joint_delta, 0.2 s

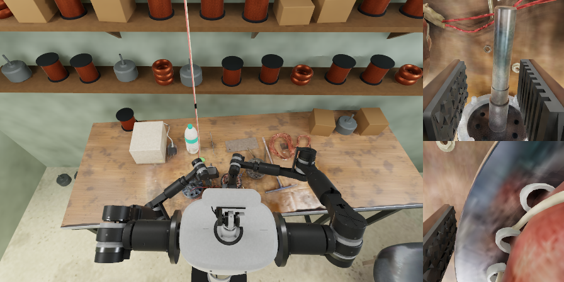R joints -31 91 2 -75 59 85 -13, 380 -54 34, 0 1 -100, 100 0 0, 40. L joints -104 -97 146 -103 -10 102 116, 438 77 72, 12 -23 -97, -4 97 -24, 28. Camera -178 43 1380, 57 2 -82, 2 -100 -1

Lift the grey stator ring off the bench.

R500500500499499501503460 L511510485476489480509506
